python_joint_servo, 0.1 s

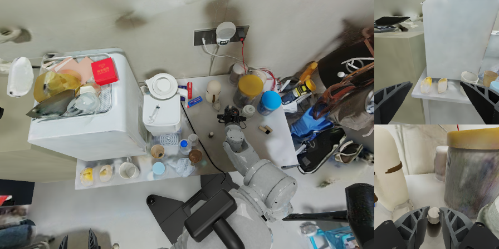R joints -120 -83 106 -123 30 24 -40, 346 -454 68, 65 -63 -42, -69 -72 0, 18. L joints 125 -77 -163 -123 -27 29 -77, 252 407 258, 89 -37 -25, -38 -92 -1, 79. Camera 124 19 1033, 28 -21 -94, -61 -79 0
right.servo_j([-2.095, -1.441, 1.853, -2.149, 0.525, 0.417, -0.693])
right.gripper.move(0.018)
left.servo_j([2.177, -1.348, -2.848, -2.154, -0.469, 0.502, -1.347])
left.gripper.move(0.079)

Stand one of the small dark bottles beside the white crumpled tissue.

right.servo_j([-2.065, -1.453, 1.835, -2.088, 0.509, 0.378, -0.704])
right.gripper.move(0.000)
